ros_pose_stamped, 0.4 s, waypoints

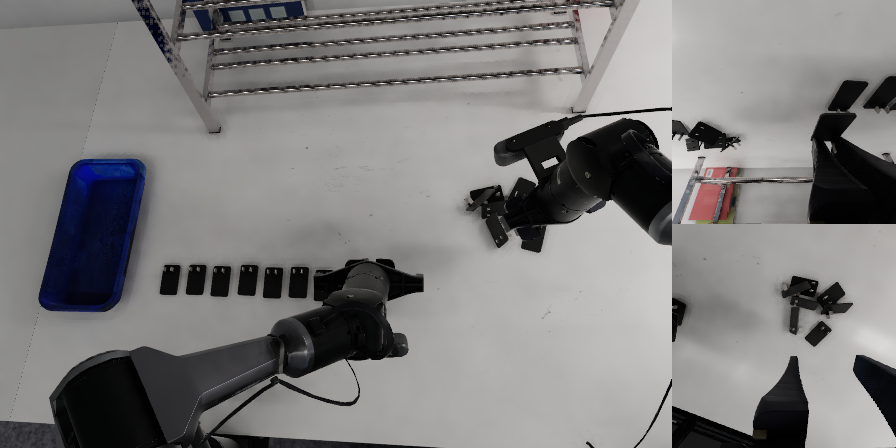R 324 -146 126, 14 9 -99, 42 -91 -3, 63. L 270 82 70, 56 -1 -83, 1 100 0, 15. Camera 22 20 823, 39 14 -91, 4 -99 -14
right_pose: {position: {x: 0.3244, y: -0.1462, z: 0.1260}, orientation: {x: -0.973, y: -0.213, z: -0.079, w: 0.031}}
right_gripper: {position: 0.0635}
left_pose: {position: {x: 0.2697, y: 0.0819, z: 0.0697}, orientation: {x: 0.006, y: 0.956, z: -0.001, w: 0.294}}
left_gripper: {position: 0.0146}

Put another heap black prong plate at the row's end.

right_pose: {position: {x: 0.3301, y: -0.1484, z: 0.1233}, orientation: {x: -0.974, y: -0.206, z: -0.087, w: 0.021}}
right_gripper: {position: 0.0643}
left_pose: {position: {x: 0.2736, y: 0.0784, z: 0.0693}, orientation: {x: 0.018, y: 0.953, z: 0.004, w: 0.302}}
left_gripper: {position: 0.0086}
